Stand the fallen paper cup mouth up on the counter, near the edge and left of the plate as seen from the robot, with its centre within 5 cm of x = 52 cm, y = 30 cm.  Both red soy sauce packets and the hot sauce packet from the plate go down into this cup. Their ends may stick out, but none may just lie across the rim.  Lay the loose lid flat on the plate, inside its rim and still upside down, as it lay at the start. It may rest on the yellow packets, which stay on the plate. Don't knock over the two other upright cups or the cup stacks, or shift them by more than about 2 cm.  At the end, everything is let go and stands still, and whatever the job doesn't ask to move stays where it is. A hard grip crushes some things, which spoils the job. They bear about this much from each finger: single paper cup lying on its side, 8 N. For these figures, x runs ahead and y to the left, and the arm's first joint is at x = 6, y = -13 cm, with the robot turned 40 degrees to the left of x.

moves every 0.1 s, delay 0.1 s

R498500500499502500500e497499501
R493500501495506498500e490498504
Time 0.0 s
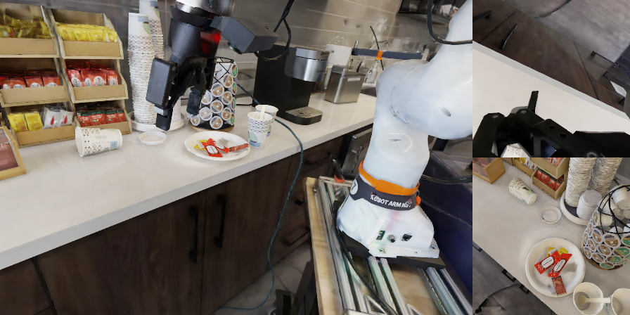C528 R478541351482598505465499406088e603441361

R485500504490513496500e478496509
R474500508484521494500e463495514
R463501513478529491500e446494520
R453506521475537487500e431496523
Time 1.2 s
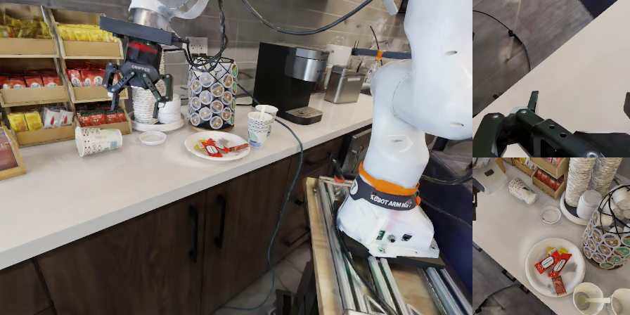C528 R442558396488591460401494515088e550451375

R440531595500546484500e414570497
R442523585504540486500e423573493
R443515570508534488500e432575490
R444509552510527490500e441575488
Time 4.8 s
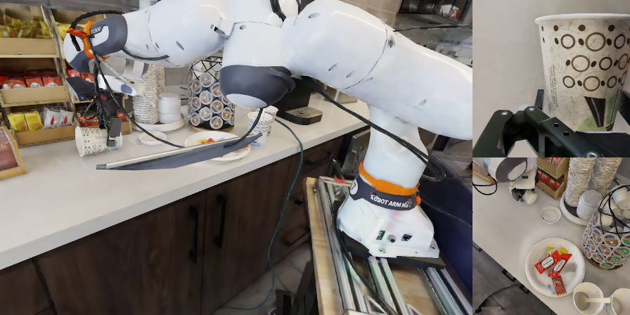C528 R404597432481598493437494577078e509506365

R488509493502498502500
R482503489502497501500
R479499488
R479498488
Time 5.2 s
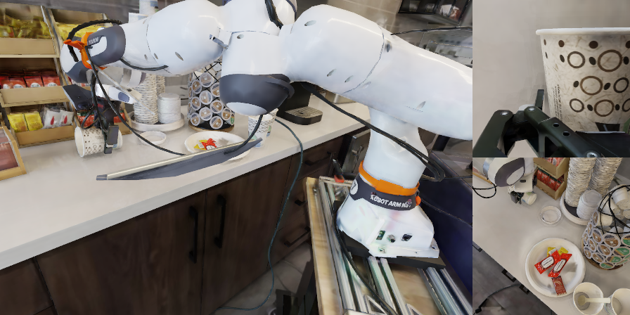C528 R401598428480598493435493576078e509509365

R483497491501500499500
R486497493500500498500
R492498498
R497500502
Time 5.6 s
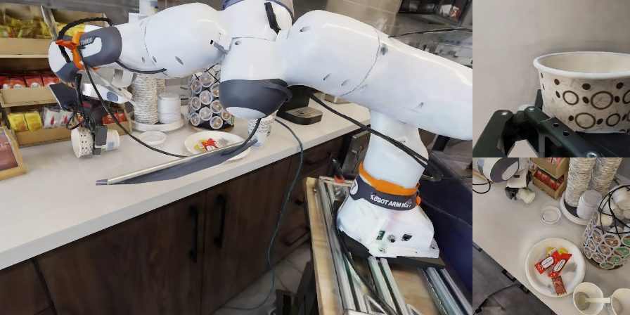C528 R396597424480598492436493576078e509511366

R500501504
R501501504
R501501503
R502501502
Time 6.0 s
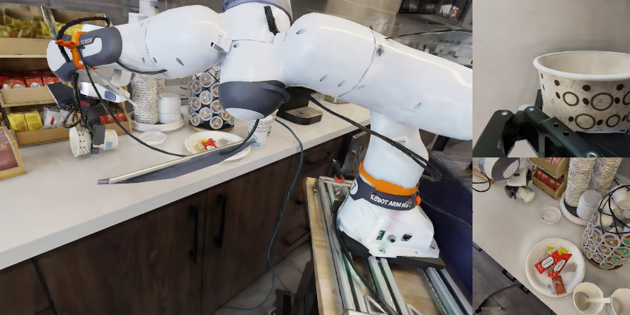C528 R395597425481598492435494576078e509512368

R501501502
hold
hold
hold
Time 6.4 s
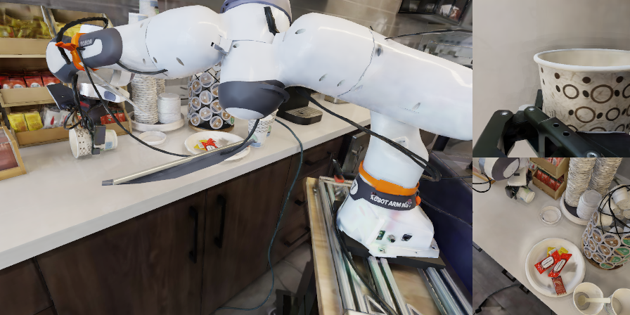C528 R396598425482598493435494576078e509512369

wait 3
R496491495494500503500
R491483491488499505500
R491465490483499509500
R491450491480499513500
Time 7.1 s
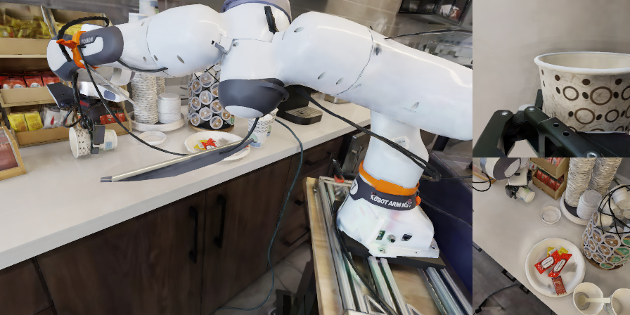C528 R394596424480597487436497576078e509510371

R501441493482498514500
R512440493484498514500
R528453475484491514500
R541466456482485515500
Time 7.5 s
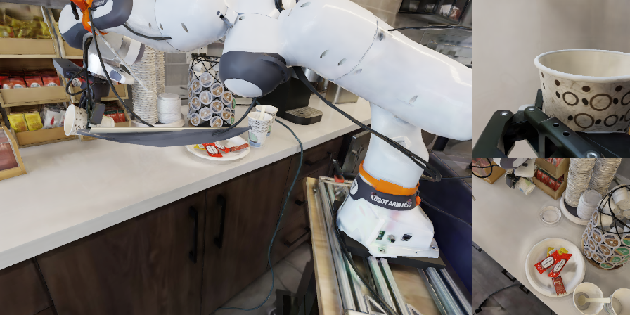C528 R394579426469591474435499576078e511500373

R551481439480482518500
R557490430478482520500
R559497429477491523500
R560500431475500526500
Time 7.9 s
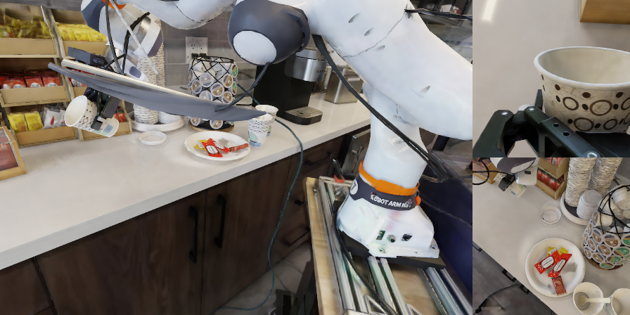C528 R404574411461578451422501563078e516486367

R557502439475509527500
R554504446476516526500
R549504457480519523500
R546504465483520519500
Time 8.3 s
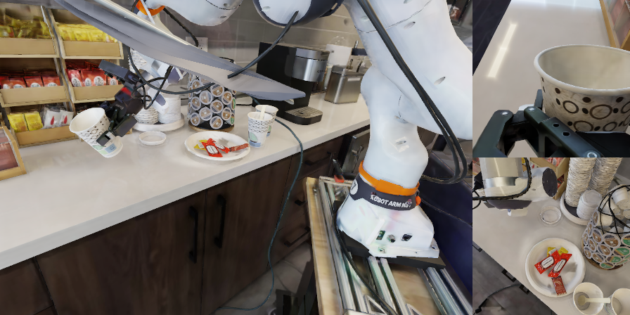C528 R414575394440551438428499569078e522475363

R540503474487518515500
R536503480489517512500
R530501487493513510500
R526501492495511508500
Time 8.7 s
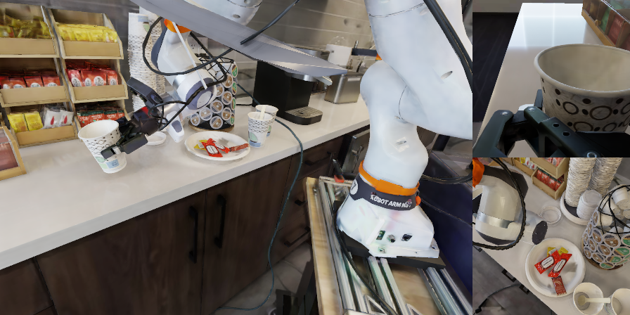C528 R421577386425532442439501579078e527469362

R521501497498508505500
R518501501499506503500
R516501503501505502500
R515502504501505501500
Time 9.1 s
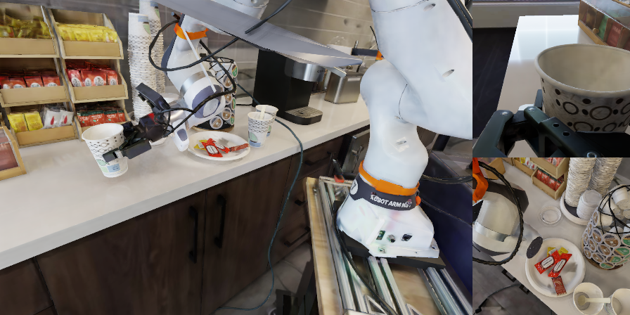C528 R423576385423529443441502581078e528468362

R515503505501504501500
R515504504502504501500
R514504504502504500500
R511503502501503499500
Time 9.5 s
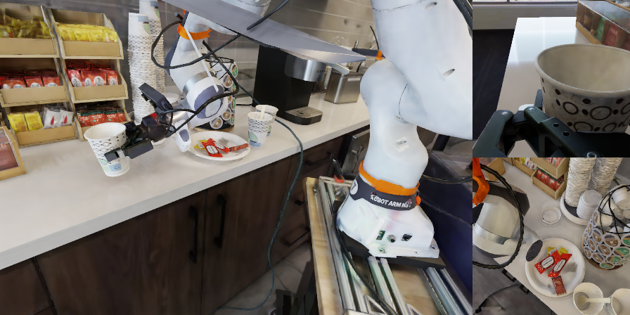C528 R425576385421528445443500582078e529467362

R507502502
R502501502
R499502502
R498502502
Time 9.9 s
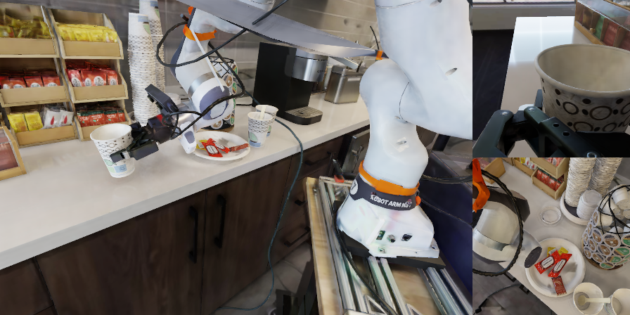C528 R427576385421528446444501583078e530466362

R498502501
R498502501
R498501501
R498501501
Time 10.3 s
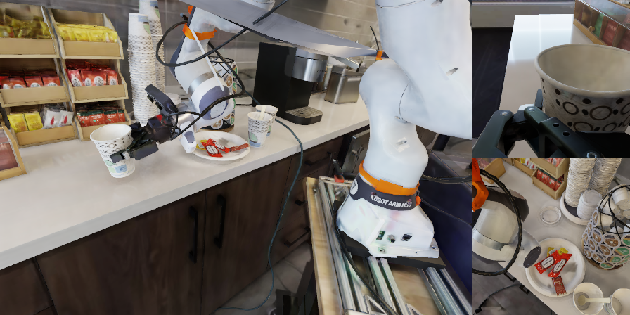C528 R427577385421529447444500583078e530466362

R498500501
R498500501
R498500501
R498501501
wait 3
R500502500
R500506500
R500510500
R500515500500500499500
R499519500
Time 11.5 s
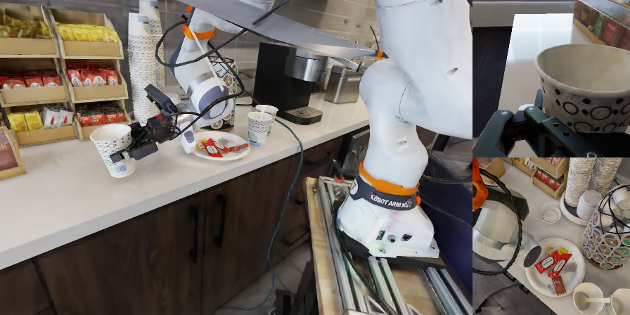C528 R427577386421530447444500583078e529466361

R498519500500500499500
R498518499
R498516500
R498514500
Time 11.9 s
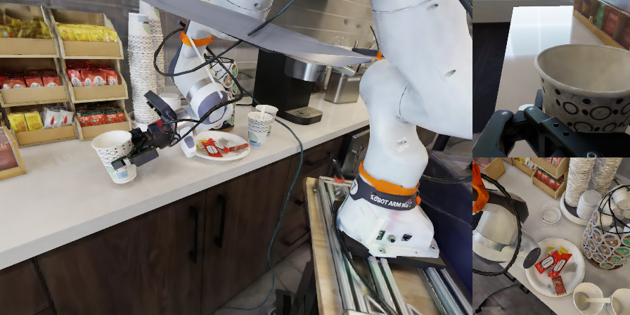C528 R427582386421532447445501583078e527469361

R502510503500499501510
R506507506500499502510
R511504509499499502509
R514502510499499503500
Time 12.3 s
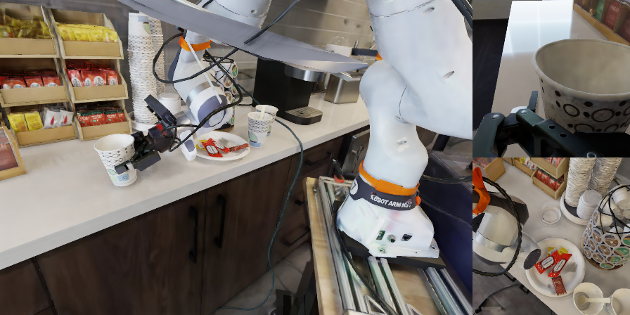C528 R427585387421533448445501584088e526470361

R513500507499498503500
R512500503499497503500
R510499499500497503500
R509499497500497503500
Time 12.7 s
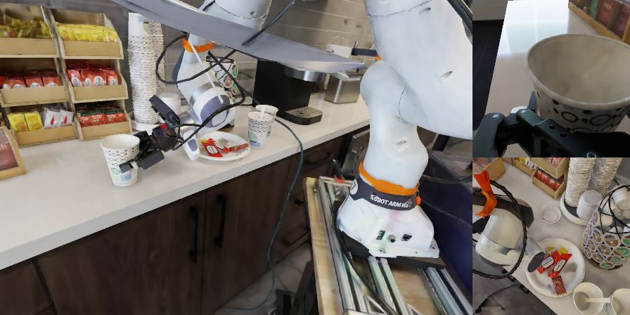C528 R429585390420532449447501585088e526471362

R508499496500497503500
R508499496500497502500
R507500497500497502500
R505499499
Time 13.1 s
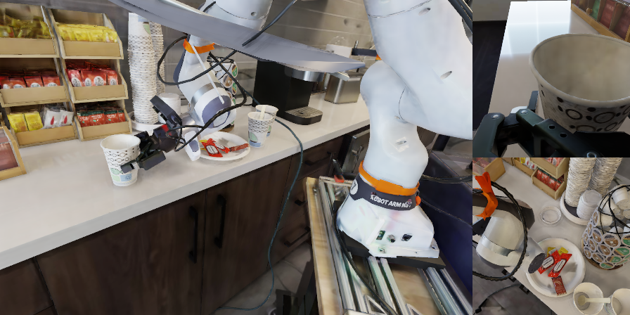C528 R430585388421531448445500583088e526471362

R503499500
hold
hold
hold
